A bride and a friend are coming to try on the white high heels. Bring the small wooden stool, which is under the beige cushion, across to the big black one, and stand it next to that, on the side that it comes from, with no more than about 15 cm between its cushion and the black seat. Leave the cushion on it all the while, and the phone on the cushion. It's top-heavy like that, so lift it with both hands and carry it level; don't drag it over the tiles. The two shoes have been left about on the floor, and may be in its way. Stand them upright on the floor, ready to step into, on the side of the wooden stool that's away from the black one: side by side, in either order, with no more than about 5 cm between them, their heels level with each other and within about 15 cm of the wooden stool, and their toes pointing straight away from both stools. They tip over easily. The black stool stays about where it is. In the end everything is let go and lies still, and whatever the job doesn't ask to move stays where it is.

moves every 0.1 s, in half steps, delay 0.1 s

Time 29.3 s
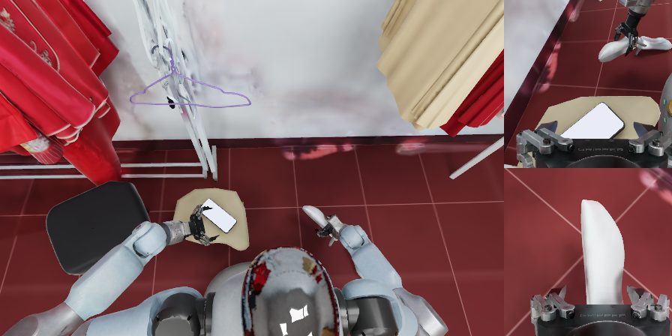C567 R592860333482591536570486570084e629745225 L473776314561573531519525405103e380690222

R485470510506494499490 L537508512499516508500
R483464512510494497490 L554508520497518508500
R478458516512492497490 L564508521497524510500
R483472508506494499490 L539508510497516506500
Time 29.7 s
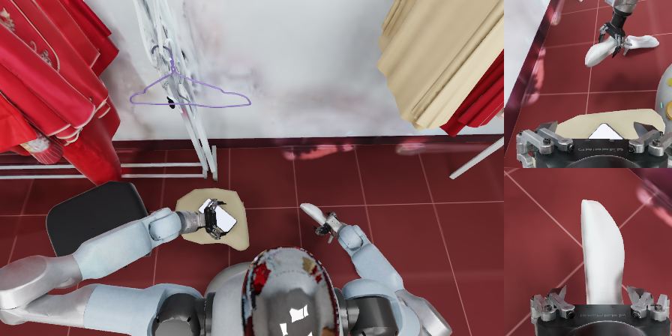C567 R589854336482589541567481572084e630743224 L484777318561576523506524403103e379674252

R487470511508494497490 L539510516502514504500
R483464512510492497490 L554512522502516504500e538488596
R475458511510492497490 L568510525503522506500
R485472508508496497490 L540508518502512504500
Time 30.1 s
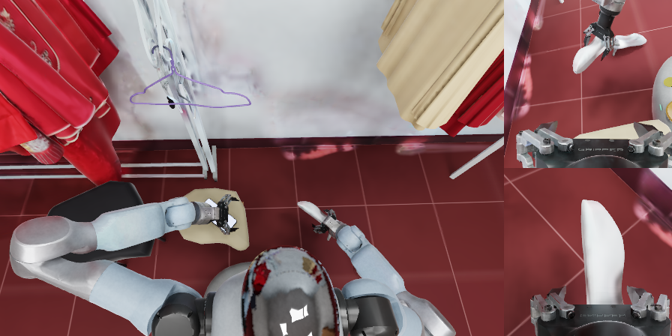C567 R586847338482587546563475573084e631742223 L495778321560578516493525403103e387668274

R483472508508494497490 L538508520504510502500
R481466510508492497490 L552514526506514503500
R476456514510492497490 L567514529508518503500
R485472508508494497490 L540510520504510502500
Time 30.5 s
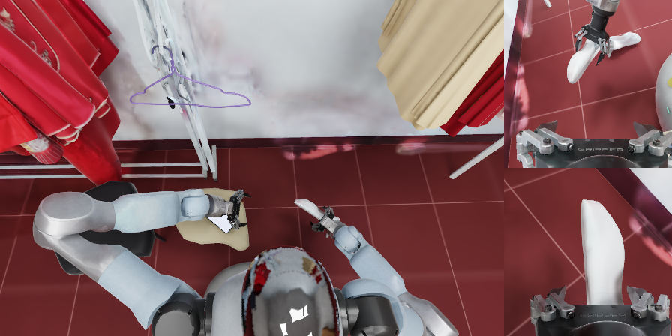C567 R582841340482585550559469574084e632740222 L505780326560579512483528405103e395667288

R483474506508494497490 L540510520504510500500
R481466510509494495490 L552514526506514503500
R476456514511492495490 L565516531508516503500
R483470510508494499490 L540510522506510501500e531518533
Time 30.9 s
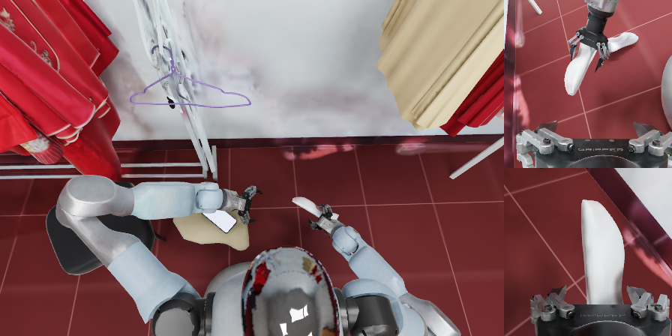C567 R578834342482582555555462574084e633739222 L516782330560580510474531409103e405668299

R487472509508496497490 L540510520506510501500e529520529
R485468508509494495490 L554514526506512503500
R477460512511492495490 L567514531508516503500
R485474508506496497490e495504493 L540510522506510501500
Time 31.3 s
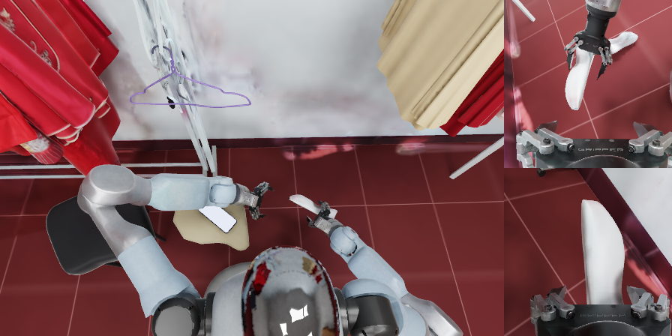C567 R575827344483579559550455574084e634739221 L528785335560580508464535414103e415671308

R487476509506496499490e493506493 L538514522506510501500
R487472509506496499490 L552520526506512503500
R485470510508496497490 L560518526506514503500
R489478509506496497490 L538512520504508500500
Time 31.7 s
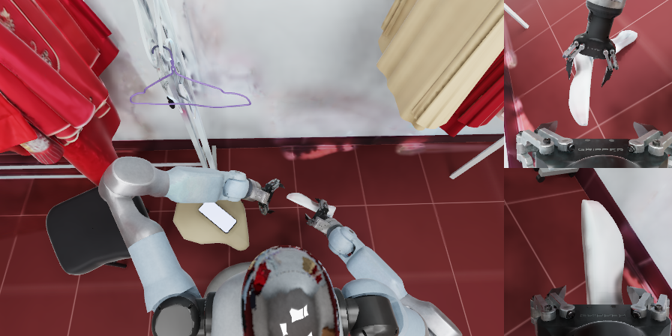C567 R572822346483576562547451573084e634739221 L538788339559580506456538418103e425674315

R489484505 L528514517504504500500e523520512
R493482507504498498490 L529516513504506500500
R493480509506498499490 L529514509502506500500
R493486505e491506491 L521512510
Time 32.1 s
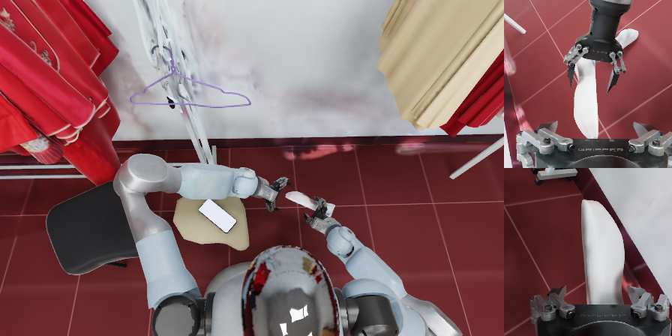C567 R571820347483575564546449573084e633739221 L543790341559580505453540421103e430676318

R494488503502498498490e491508489 L517510510502502500500
R496492502 L512506505
R498490504 L510506503
R496490504502498500490 L510508503500502500500
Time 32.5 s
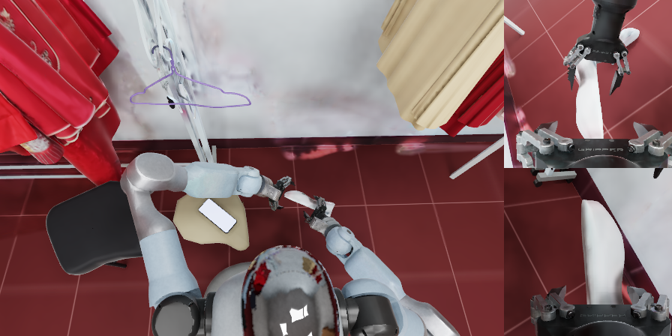C567 R570819347483575564545448573084e632740220 L546792342559580505452540422103e434678319

R496488504 L510508503
R498490504504498498490e491506491 L508508503e500518500
R498490504e487508489 L508508501e498520500
R494492501 L506508501
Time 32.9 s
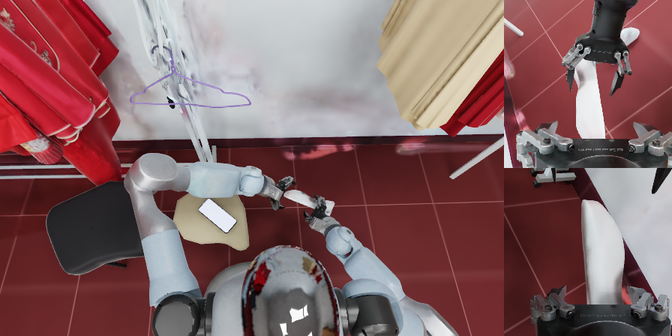C567 R569817348482574565543446572084e632740219 L548793343559580505451540422103e435680320

R498492504 L502504504
R500494504
R500494504
R500494504
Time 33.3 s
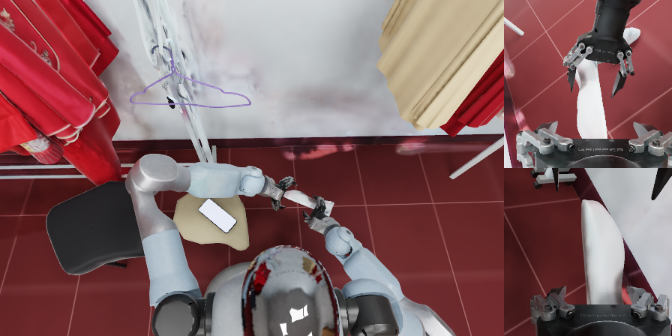C567 R569817348482574565543446572084e631741219 L548794343559580505452540422103e435681320

R500496502
hold
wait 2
L512514501502502500500
L524528504
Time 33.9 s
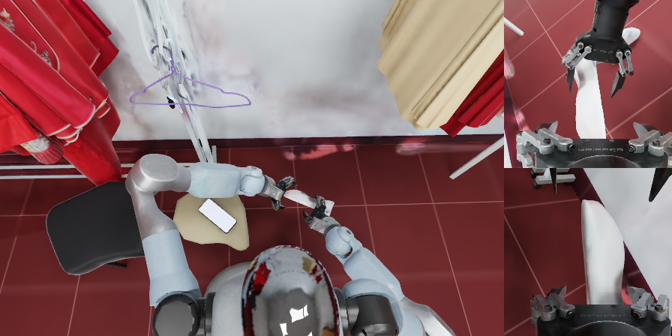C567 R569816348482573566543446572084e631741219 L549795343559580505451541423103e437683320

L534546506504500500500
L539554510
Re487508489 L538556506e536558506
Re485510486 L531552509e528556501
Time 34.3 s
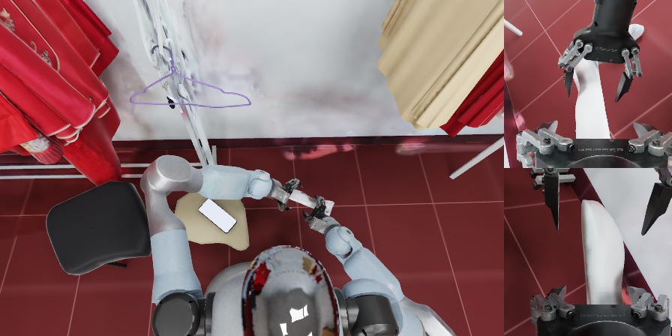C567 R569816348482573566543445572084e631741218 L557804344559580506450542424103e444690322

L523538508
L520528504
L508514505500500500460
L502504502500500500460
